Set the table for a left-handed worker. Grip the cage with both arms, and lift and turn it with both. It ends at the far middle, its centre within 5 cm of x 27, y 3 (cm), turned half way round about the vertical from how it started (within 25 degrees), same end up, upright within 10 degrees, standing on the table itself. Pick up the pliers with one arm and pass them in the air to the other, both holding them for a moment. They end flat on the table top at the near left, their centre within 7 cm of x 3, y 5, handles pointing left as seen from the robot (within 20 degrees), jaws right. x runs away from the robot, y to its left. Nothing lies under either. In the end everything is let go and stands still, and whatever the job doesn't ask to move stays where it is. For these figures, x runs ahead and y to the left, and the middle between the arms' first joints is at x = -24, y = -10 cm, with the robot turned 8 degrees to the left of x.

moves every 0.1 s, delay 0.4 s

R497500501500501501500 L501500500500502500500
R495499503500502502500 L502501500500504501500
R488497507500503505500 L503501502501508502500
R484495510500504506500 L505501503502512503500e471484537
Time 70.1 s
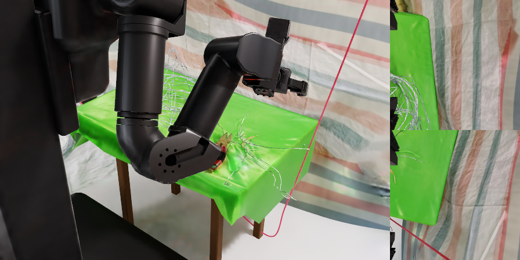C533 R558638511528558576594501465083e486624414 L454634595562555556569497427083e360626516

R478493514501506508491 L506502505502515504491e465476547
R474493516504506508491 L506504506502517505491
R482493512500504507492e527492489 L503501505501510503492
R483495509497506509491e548488485 L504501504502510503491
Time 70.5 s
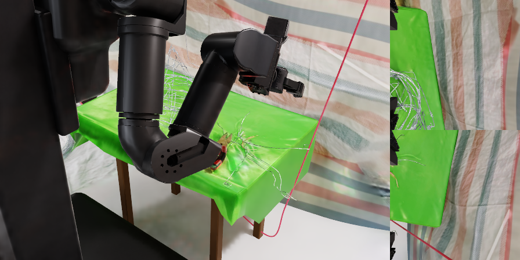C533 R554638512528561574591506460083e486626417 L456634594567556549560498420083e356624522

R483493505495510512494e553486483 L508502501501515503494e482472536
R471487508497513516492e548482478 L508503504502517504492e482466542
R463484509498516520494e543480475 L507504504502518505494
R456487507497518524491e533484480 L508504504502518505491
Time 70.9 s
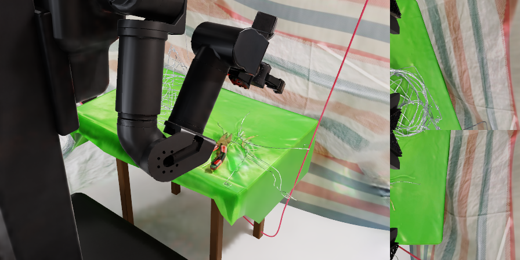C533 R546638518526561575589515457073e486627422 L459635595573558536544502410073e346615537

R450496505495519528493e523489488 L508504504502518505493
R448505504493519530491e513495496 L508504503502518504491
R448511505493517529493e505500503 L508504504502518504493
R451513510494512524491 L508504504502518505491
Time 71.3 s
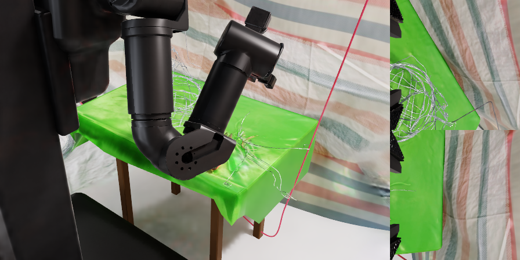C533 R540634525528560575585521451065e495625419 L462636596576562518519506402065e341603551

R458507515498507516493 L508503505502517505493
R466502518500507512491e493506510 L508502505502517504491
R467502517500508512493e495504508 L509502505502518504494
R467504516500507512491 L509502505503518504491
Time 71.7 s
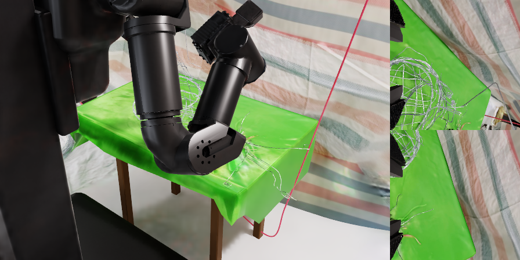C533 R523636527522573564561541432055e497624418 L465638596575566499492507401056e342593564

R466504517501507512493 L511501504502518503494
R467505517500508512492e484507513 L511502503502518503491
R467506516500508513494e491504510 L511502504502517503494
R467507515500507513493 L510502504502517504492
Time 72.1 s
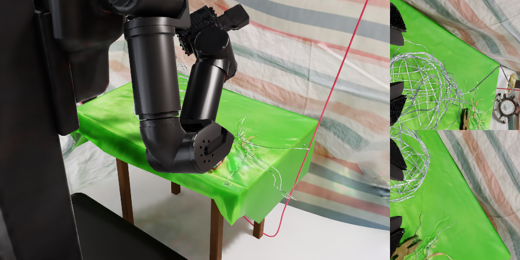C533 R511637533517577561545550425046e493627423 L468639597568571482466508406047e349590572

R467507516500508513495 L510502504502518504495
R467508516500508512494e500503509 L511501504502518503494
R466509516500507512500e497503511 L511501504501518503500
R466510515499507512500 L511502504501518504500
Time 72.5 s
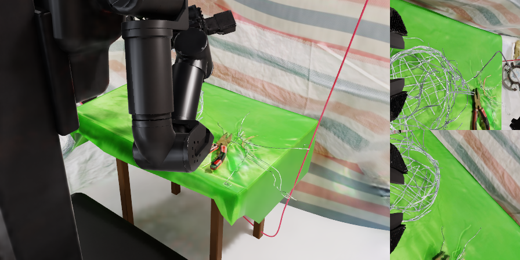C533 R499640540511580560525556421038e487630428 L471640598557575467443507418038e360592578

R467510515500507512500 L511502504502517504500
R478507509500504508500e496502507 L508500502502510502500
R482508507499504507500e505501505 L506500502501509501500
R484507509499504506500 L504502502501510502500
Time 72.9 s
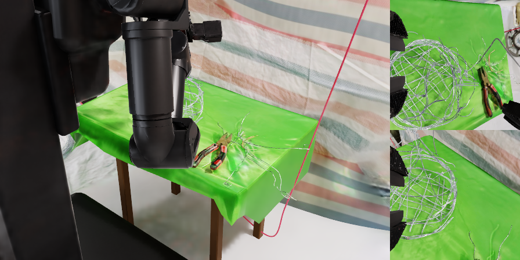C533 R488643546505581558506558419032e484631432 L474641599543578455423505436033e373593583

R481507509500503507500 L507502502501510502500e522489508
R488505506500503505500 L505500501501507502500e514486508
R490505503499503504500e512501504 L503500502501506502500
R490504503500502503500e519501504 L503501501501506501500
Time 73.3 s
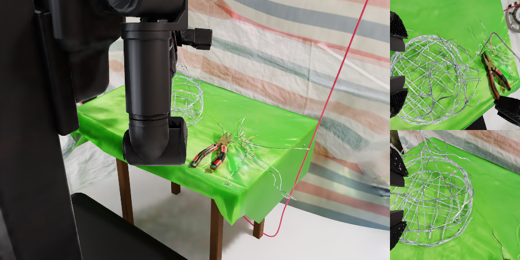C533 R480646549500582557493557418032e480632435 L476642599533580450414503449033e382592585

R491503504500501502500 L504501501500506501500
R492503504 L503500501500505501500e511490504
R494502503500501502500e510501505 L503500501500504501500e508488505
R495502502e516500505 L501500502501503501500
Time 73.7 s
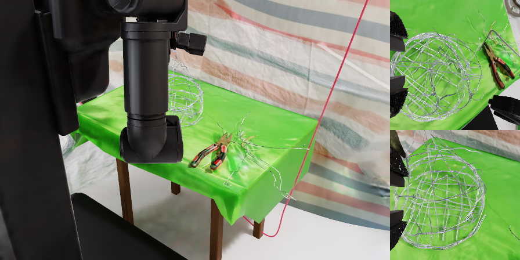C533 R476647551498582557486557419032e479632437 L478642600526581448409502458033e389589588

R495502503500501501500 L501501501501502501500
R494502503500501502500 L502501499501503501500
R495501503e509500505 L502501500500504501500
R497501501e511500504 Le505491503
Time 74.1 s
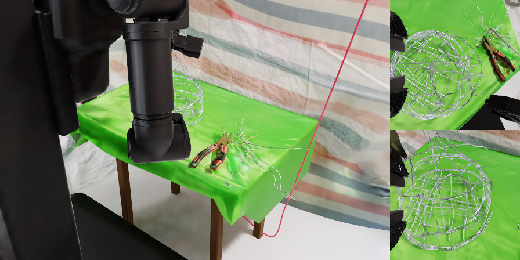C533 R473648552497582557483556419032e483632439 L478642601522582447407501463033e393587589

Le500491503
L498500502
hold
hold
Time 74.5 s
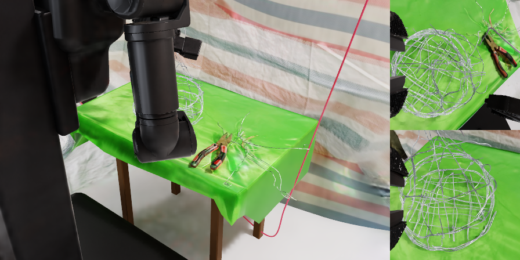C533 R472649553496582558481556419032e485632440 L479643600519581445406500467033e395586589

hold
hold
R498504504 L501504498
R497507507 L502508495
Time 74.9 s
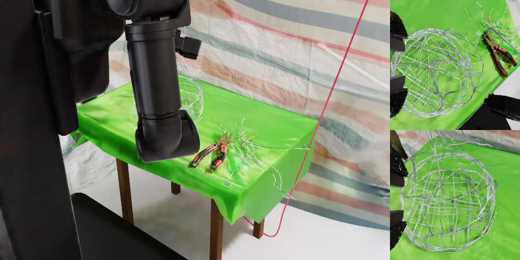C533 R472649553496582557481556419032e486632441 L479643600519582446406500467033e395584589

R495512512 L502515490
R495514514e510500512 L502519487
R497512510e515500511 L502515489e499499501
R499510508 L502512491e500496501
R499509508 L501510494
R499509507 L501509494
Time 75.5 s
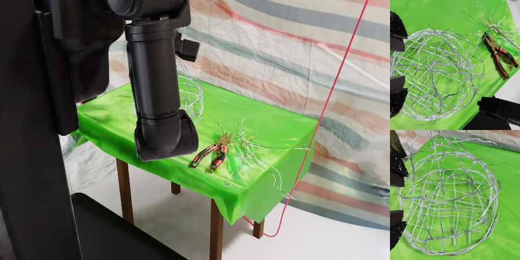C533 R470653557495582557481556419032e486633443 L480647598520582446406500466033e395585589

R500507506e512499507 L501508494
R500506504e515498507 L501507495
R501503503 L500505496
R499502503 L501505496
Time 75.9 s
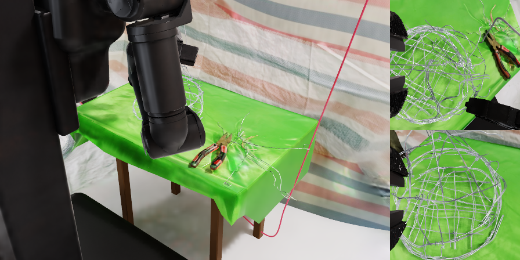C533 R470657560496582557481556419032e490632445 L481651595519582446406500467033e395585589

R499503503 L501506496
R499504504e510498506 L501507495e501497501
R499504504e513498507 L501506495e500496501
R501502503500500500468 L499503498501500501468
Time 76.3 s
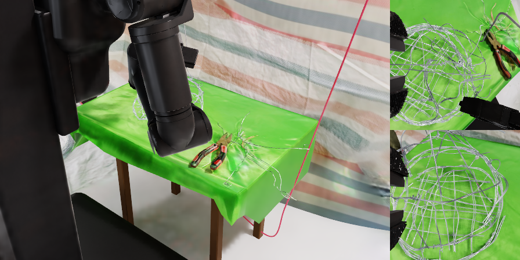C533 R470659561496582557481556419032e493632447 L481652594519582446406500467033e395586589

R499501501500500500468 L500501500501500500468
R500500500500500500477 L500500500500500500476
R500499500500500500495 L500500500500500500494
hold
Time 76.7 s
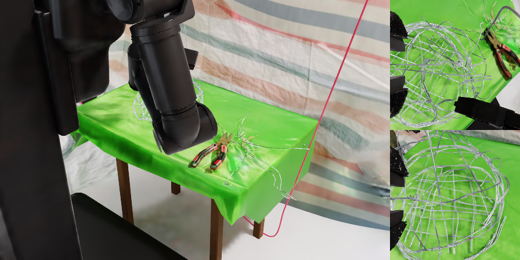C533 R469661562495582557481556419024e496632449 L482655592519582446406500467025e395585589

hold
hold
hold
hold
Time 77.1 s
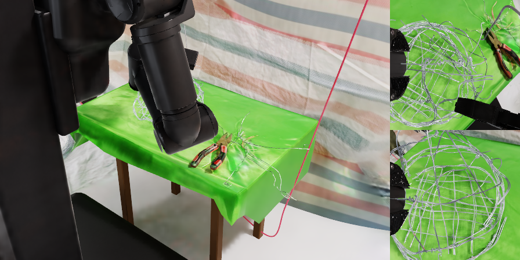C533 R470661562496582557481555419001e496632449 L482655592519582446406500467000e395585589

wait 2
R499496500 L500496501
R499493500 L500493501
R501484500501497500500 L499483502500497500500
R503477500501495500500e522495508 L498476502500494500500
R508473500501490500500e536490508 L497471503500490499500
R511472499501485500500 L495471503501486499500
R514476498501483499500 L495475503501484498500
R515481499501484499500 L495479502501483498500
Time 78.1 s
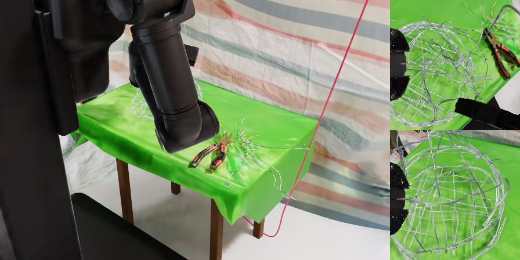C533 R470656562493582557484555418001e500630450 L481650592520582447407499463000e391583590

R515489499501484499500 L494488501500483499500
R516495499501483499500e542475498 L493494501500483499500
R517499500500483499499e541472499 L493497499500483500500
R519500500500484498499 L493497499501483500500
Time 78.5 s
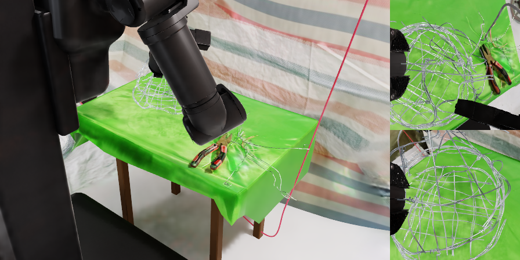C533 R474647561480582554502555417001e515624452 L478641593532582453418499443000e380579590

R518500501500484499499 L493498498501483499500
R518501501500484499499 L493499497500483499500
R519501503500484499499 L494498497500483500500
R519501503500484499499e521477515 L495498496500483500500
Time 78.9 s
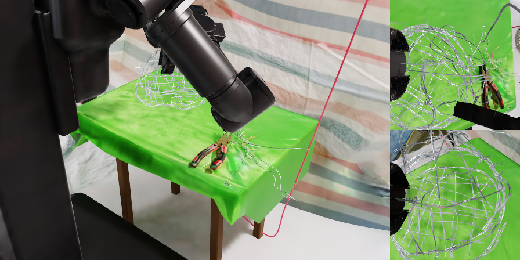C533 R478645560467582548523556420001e529616452 L476640592542582462434499425000e370577589

R519501504500484499499e519476519 L495498495501483500500
R519502503500484499499 L495499494500483500500
R518502505500484499499 L496498493500484500500
R518502506500484499499 L496498493500484500500
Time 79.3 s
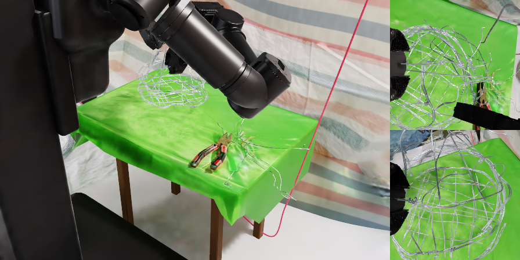C533 R484645560456581538541556428001e536608457 L474640591551582474455499411000e363576587

R518503506499484499499 L497500493500483500500
R517504506499484500499 L498502492500483499500e497515494
R517512506500484500499 L499509491500483499500e498519493
R518518507500484499499e490478548 L500515490500483500500
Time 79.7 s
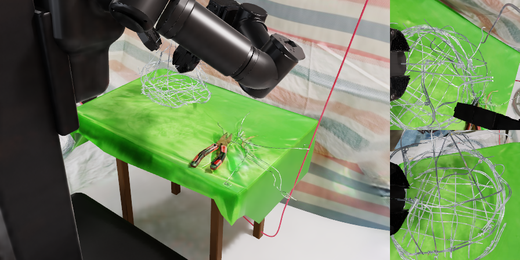C533 R490645561449581527558556441001e540601467 L472640588555582487478500403000e359577585

R515522506499486499499e486478548 L500519490499486500500
R514520504498490498499 L502517492499490499500
R511517503498493499499 L502515493499492499500
R509511501499497500499 L502509495499495500500
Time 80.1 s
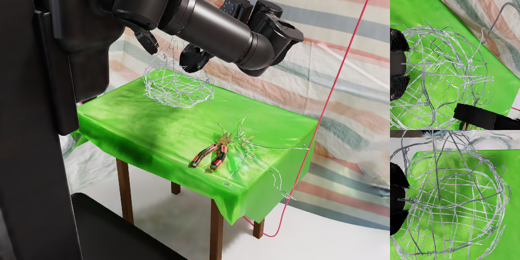C533 R495649564443581514570557458001e537595483 L471644585556583502503501400000e358582582

R506507501499500500499 L502507497
R505508501500500500499e502484507 L501508499500498500500
R504509501e502483508 L500509499
R505507500499498499499 L501507498
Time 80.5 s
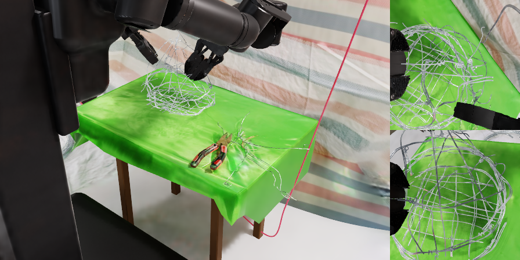C533 R498655565443582506576556467001e531588497 L472649583556582508514500401000e358586580

R504506499 L501507498499499499500
R504504499e500494502 L501505499
R502505499 L500505499
R503506499 L500505500
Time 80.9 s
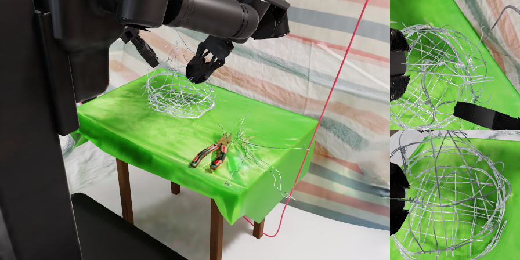C533 R498658566441581506575557467001e530584500 L472652583556582510516501401000e358588580

R503505499 L500505500
R502503500 L500503500
R502502500e504496498
R502502499e504497498
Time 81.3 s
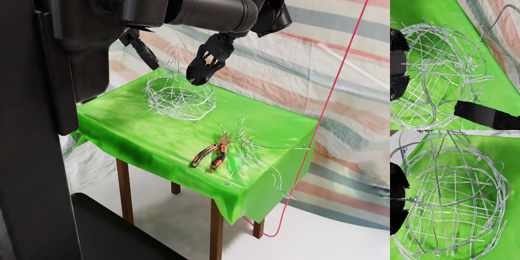C533 R499660566442581505576556468001e530581502 L472654582557582509517500401000e358588579

R503502498
R502501499
R502501499
R502501499
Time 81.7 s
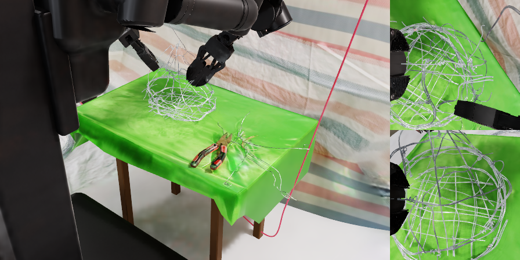C533 R499660566442581505576556467001e530581503 L472654582557582509517500401000e358589579

R502501499
R502501499
R502501499
R502501499
R502501499
R502501499
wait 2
R502501499500500499529 L500500500500500500530
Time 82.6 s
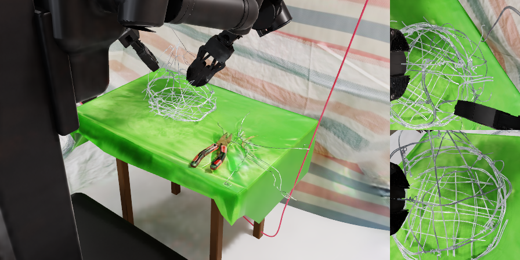C533 R499660566442581505576556468001e530581502 L472655582557582509517500401000e358589579

R501501499500500499529 L500500500500500500530
R499500501500500500524 L500500500500500501525
R496499502501500501510 L500500499500500501511
R497498502 L502499499
R498498502
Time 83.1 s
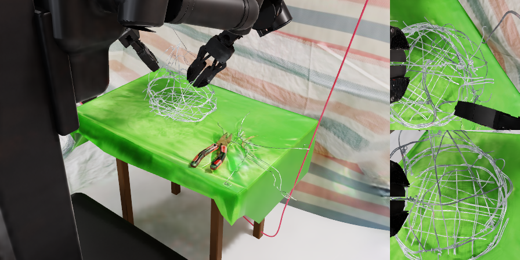C533 R500661565444582505577555467020e530581502 L472655582557582509517500401020e358589579

R497498502
R497498503
R497498503
R500495502 L499498499
